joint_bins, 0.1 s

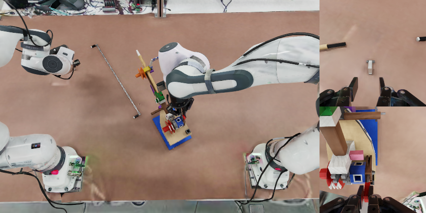R joints 26 13 35 -116 10 104 31, 174 -88 198, -45 -21 -87, 45 -89 -2, 10. L joints 8 10 -4 -142 107 167 -127, 515 535 88, 49 25 -84, 45 -89 0, 37. Camera -85 18 1042, 34 0 -94, -1 -100 -1

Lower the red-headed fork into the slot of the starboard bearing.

128 128 128 128 128 128 128 0 128 128 128 128 128 128 128 110
